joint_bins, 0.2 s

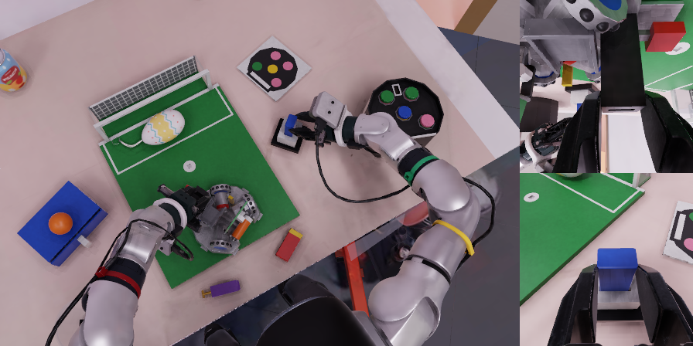R joints -56 -75 72 28 80 -6 38, 385 -228 75, 69 55 -46, 63 -78 1, 28. L joints -110 47 -119 10 81 -14 21, 354 10 81, 28 -60 -74, 90 43 -1, 26. Camera 93 36 915, 27 -17 -95, -52 -85 0

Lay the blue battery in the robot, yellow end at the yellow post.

110 113 128 113 122 144 132 0 126 132 134 106 100 122 83 0
